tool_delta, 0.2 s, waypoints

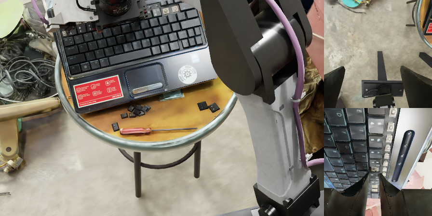R -50 603 555, -6 93 37, -27 -38 89, 15. L -359 396 323, -12 88 46, 97 0 26, 87. Camera 713, 0 87 50, 100 0 0

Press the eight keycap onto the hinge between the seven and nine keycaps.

R502496504503500500493 L500500500500500500500
